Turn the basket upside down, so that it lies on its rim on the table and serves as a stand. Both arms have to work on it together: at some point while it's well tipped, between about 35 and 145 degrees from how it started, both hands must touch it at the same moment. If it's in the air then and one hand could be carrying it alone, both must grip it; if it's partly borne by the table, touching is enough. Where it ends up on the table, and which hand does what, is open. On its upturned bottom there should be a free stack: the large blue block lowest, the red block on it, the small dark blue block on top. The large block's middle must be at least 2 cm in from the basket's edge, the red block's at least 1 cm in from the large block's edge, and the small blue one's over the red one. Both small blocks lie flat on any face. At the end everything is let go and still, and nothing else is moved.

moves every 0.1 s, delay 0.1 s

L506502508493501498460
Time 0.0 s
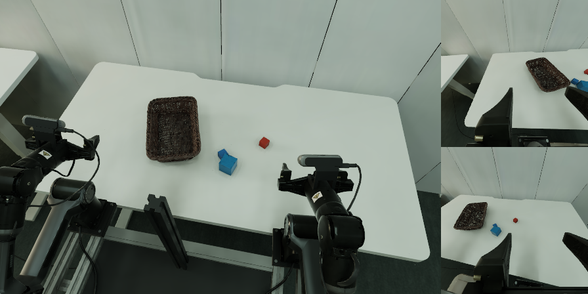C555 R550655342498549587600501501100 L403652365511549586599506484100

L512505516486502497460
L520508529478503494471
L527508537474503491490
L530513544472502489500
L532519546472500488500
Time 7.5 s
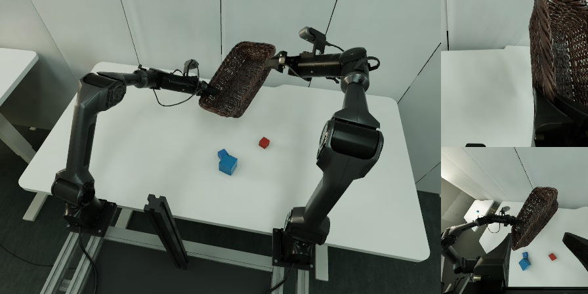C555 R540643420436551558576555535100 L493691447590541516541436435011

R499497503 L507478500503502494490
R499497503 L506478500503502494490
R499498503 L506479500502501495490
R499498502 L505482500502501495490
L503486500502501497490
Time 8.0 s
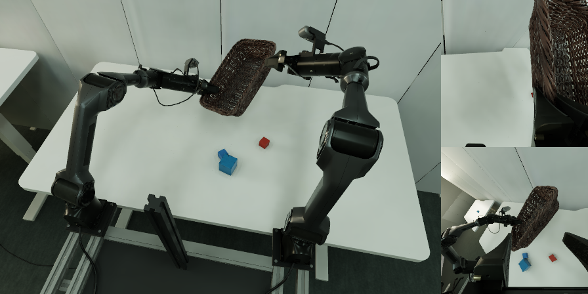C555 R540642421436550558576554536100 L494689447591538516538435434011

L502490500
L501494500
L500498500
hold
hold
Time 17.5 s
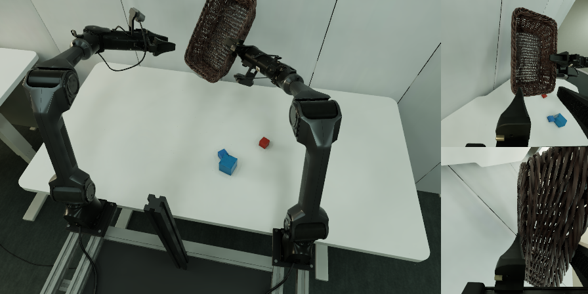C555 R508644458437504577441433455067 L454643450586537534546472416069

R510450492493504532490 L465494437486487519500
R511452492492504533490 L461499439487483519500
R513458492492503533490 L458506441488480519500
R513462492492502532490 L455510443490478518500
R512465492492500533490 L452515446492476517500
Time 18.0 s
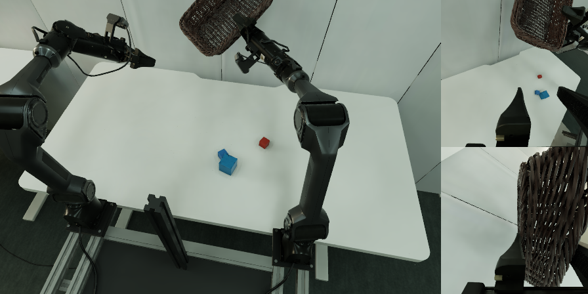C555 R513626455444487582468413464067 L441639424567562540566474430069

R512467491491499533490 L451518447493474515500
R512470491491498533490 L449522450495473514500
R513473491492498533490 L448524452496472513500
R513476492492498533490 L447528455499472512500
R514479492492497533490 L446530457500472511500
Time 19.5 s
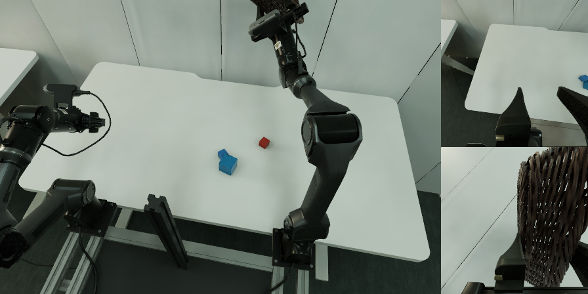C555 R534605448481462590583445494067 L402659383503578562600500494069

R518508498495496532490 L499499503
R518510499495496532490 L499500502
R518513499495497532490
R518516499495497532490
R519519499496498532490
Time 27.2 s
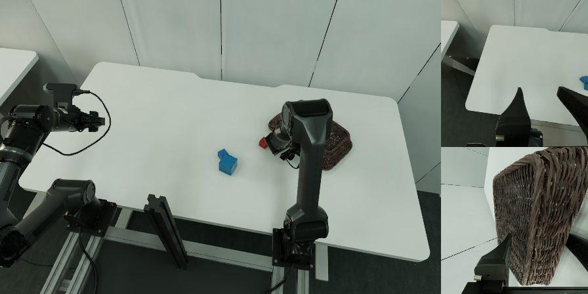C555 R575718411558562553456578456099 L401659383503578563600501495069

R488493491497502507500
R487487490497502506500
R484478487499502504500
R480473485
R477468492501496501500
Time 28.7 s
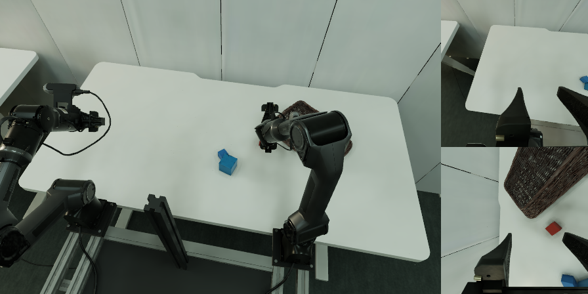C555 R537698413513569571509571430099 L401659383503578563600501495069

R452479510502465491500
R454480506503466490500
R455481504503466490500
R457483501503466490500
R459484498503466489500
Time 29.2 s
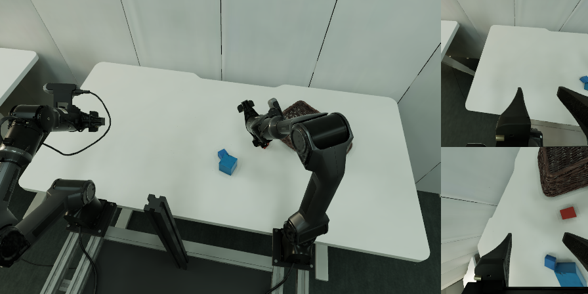C555 R520696413487570570551565444099 L401659383503578563600501495069

R462486495503466489500
R464487493503467488500
R467488491503467488500
R469489490504467488500
R472491488504467487500
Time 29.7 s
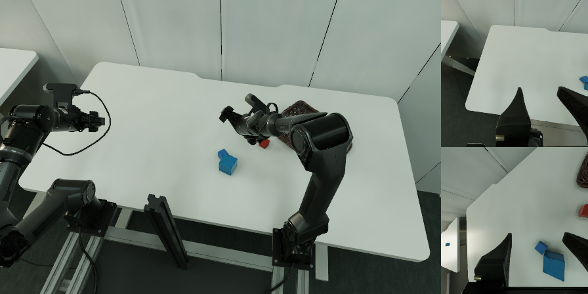C555 R507696407469575558582553476099 L401659383503578563600501495069

R475492487504468487500
R479495486503468487500
R482496485503468486500
R486498484502468485500
R489501484502468485500
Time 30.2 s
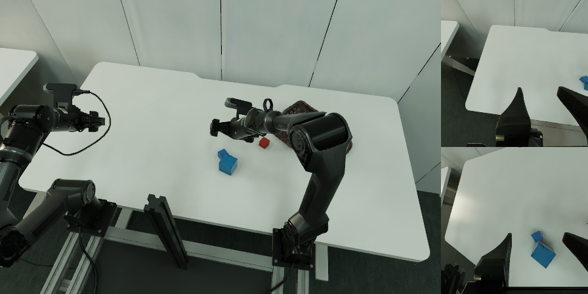C555 R500698398461582541592535518099 L401659383503578563600501495069

R494503484501469485500
R497505484501469485500
R500506484500469484500
R503506485500469484500
R507507486500469483500
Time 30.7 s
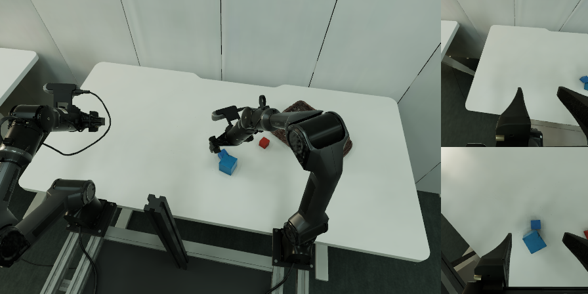C555 R502703389466592522580515558099 L401659383503578563600501495069

R510508487499469483500
R511508491499473485500
R511508493499476486500
R507509498500482490500
R503509501500487493500
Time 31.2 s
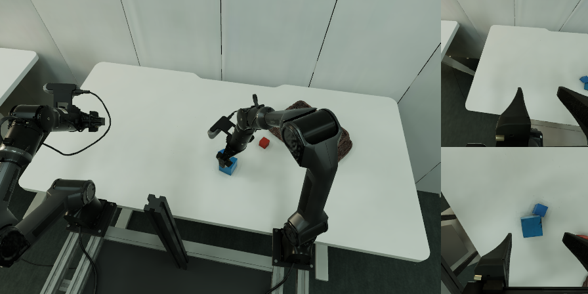C555 R507708383480598509556504583099 L401659383503578563600501495069

R499504504501493497500
R496499505502497499500
R495495506
R495494506
R495494506502502502500
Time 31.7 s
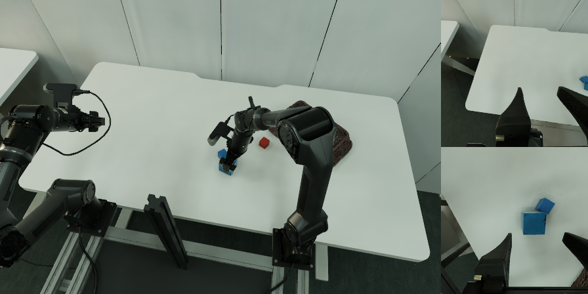C555 R509711382485599506548502588099 L401659383503578563600501495069

R495494506502502502500
R496495505
R496496504
R497497503
R498497501
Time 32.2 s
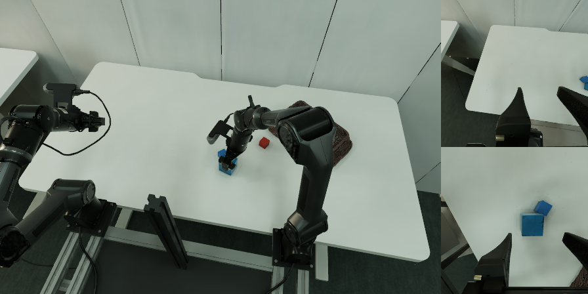C555 R508711384484598508548501588099 L401659383503578563600501495069

R499498501
hold
hold
R497511502500500500468
R495524503500499500468
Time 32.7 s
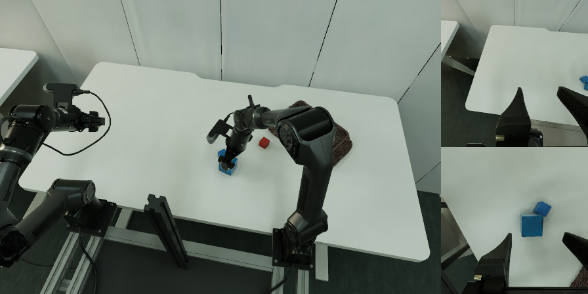C555 R508711384484598508548501588086 L401659383503578563600501495069

R492535504500499500482
R491541503
R493535501499498500500
R495527500
R498516499
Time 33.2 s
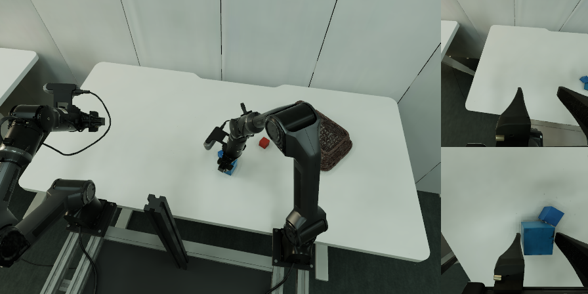C555 R505723386484598508548501588068 L401659383503578563600501495069

R499509499
R499505499
R500504499
R500504499
R500504499
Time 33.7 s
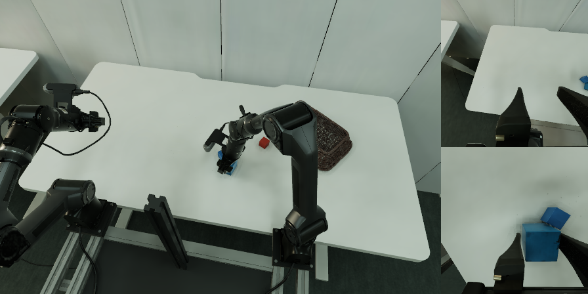C555 R505725386484598508547501588068 L401659383503578563600501495069

R500503499
R500502499
hold
hold
R500501499500500500460
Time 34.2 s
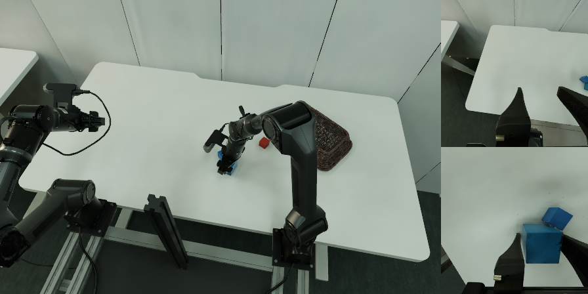C555 R505725386484598507547501588068 L401659383503578563600501495069

R500501499500500500460
R501500499500500500460
R501500499500500500460
R501500499500500500460
R501500499500500500460
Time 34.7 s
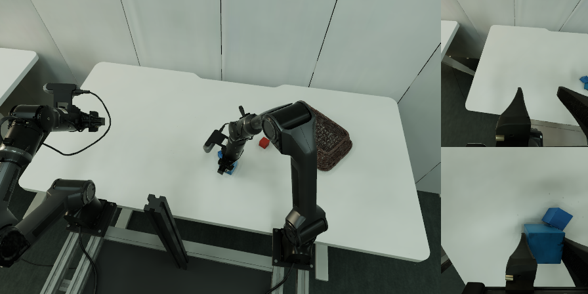C555 R505725386484598508547501588050 L401659383503578563600501495069

R501487500
R501473500500501500490
R513462510499512500490
R523456521498522500490
R533460531498530500490
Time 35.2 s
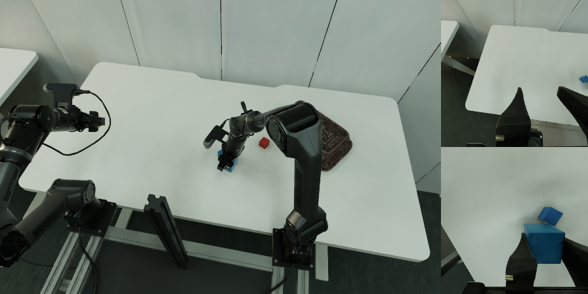C555 R505718386484598508552502585050 L401659383503578563600501495069

R539466534498533500490
R542473532499534499490
R544476530499533499490
R546478529499533499490
R548478528499533499490
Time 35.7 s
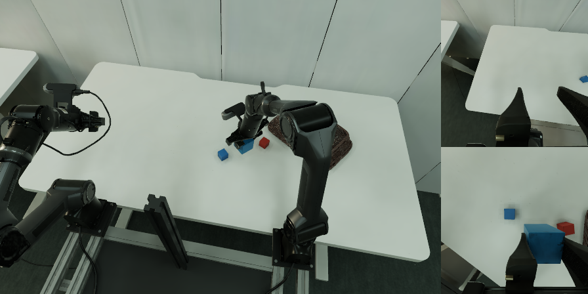C555 R521707400488599511587504550050 L401659383503578563600501495069

R549479525499534499490
R550481522499534498490
R552484519499534498490
R554486518500534498490
R555487515500534498490
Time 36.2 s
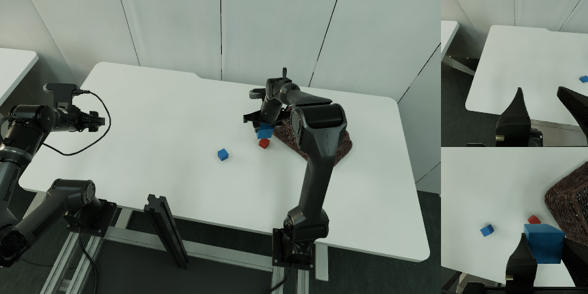C555 R537701409495599514600504509050 L401659383503578563600501495069

R556487514500534498490
R557488511500534498490
R558489509500534498490
R559491507500534498490
R560493505500534498490
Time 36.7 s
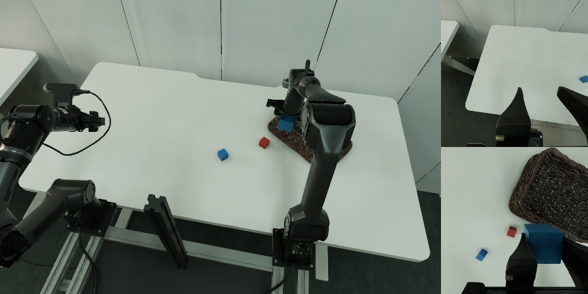C555 R560698415503599515591503458050 L401659383503578563600501495069

R556496503501531498490
R551498502501528497490
R540503501500520497490
R531506502500514498490
R519503501500508498490
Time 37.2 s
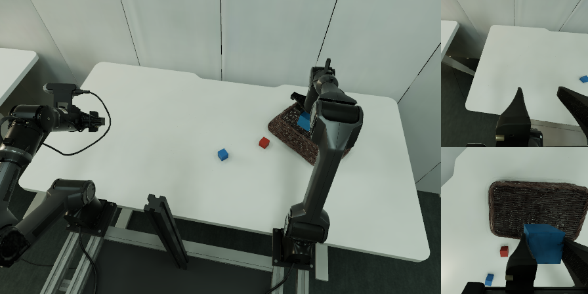C555 R577700417510599513570502429050 L401659383503578563600501495069

R512499501500504498490
R509495502501502498490
R508494503501501498490
R508494503
R507494502
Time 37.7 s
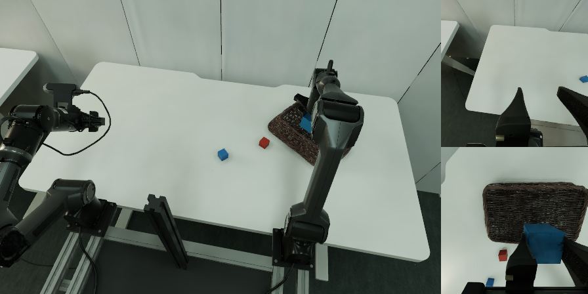C555 R579701417510599512569502428050 L401659383503578563600501495069

R506496500
R504498499
R502498499
R501498499
hold
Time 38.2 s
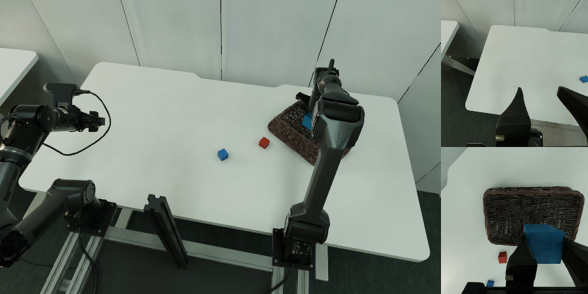C555 R580700417512598513568502427050 L401659383503578563600501495069

hold
R507502507
R514505514
R515511515
R511516511
R505516506
R501515503
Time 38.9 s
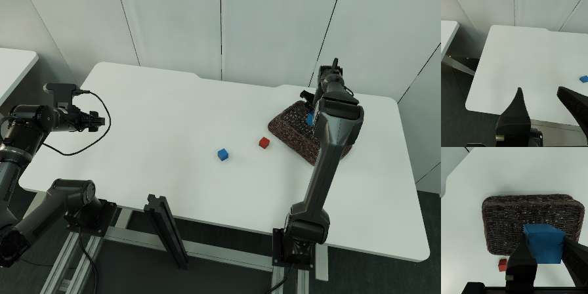C555 R585703422512598512567501426050 L401659383503578563600501495069

R499512503
R499510504
R498508502
R498506501
R498505501
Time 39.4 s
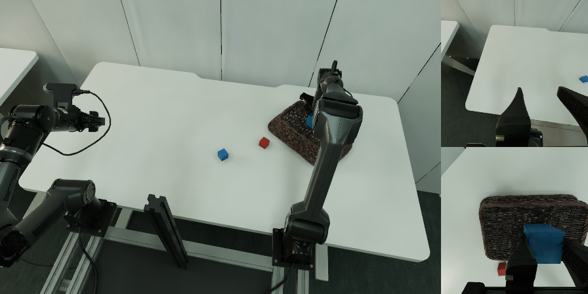C555 R586706422512598513568501426050 L401659383503578563600501495069

R498506500
R498506500
R498505500
R498503499
R498502499
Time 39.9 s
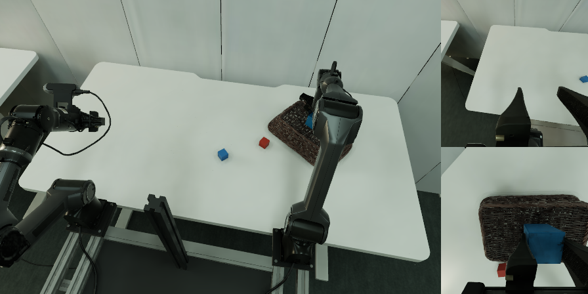C555 R586707423512598513568501427050 L401659383503578563600501495069

R499502499
R499502499
R499502499
R499502499
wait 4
R500501499500500500523
R500501499500501500523
R500501500500501500519
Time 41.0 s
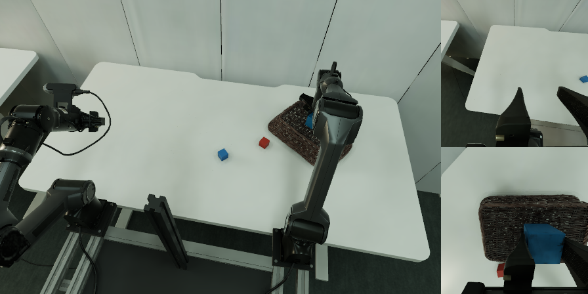C555 R585708422512599512568501427069 L401659383503578563600501495069

R500497502
R500496503
R500496503
R501496502
R500481501
R498467500
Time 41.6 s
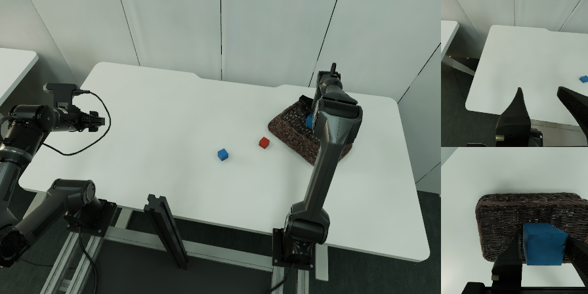C555 R585708422512598513568501427072 L401659383503578563600501495069

R484453500503500498500
R471446500504499497500
R449466498504498495500
R436488494503497493500
R431510486502497492500
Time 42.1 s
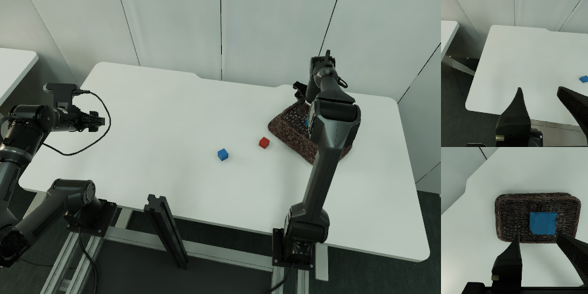C555 R571692422515597518569503427072 L401659383503578563600501495069

R432522482503496493500
R436528478505495494500
R439530476506494495500
R450531477505493496500
R459531479505493497500
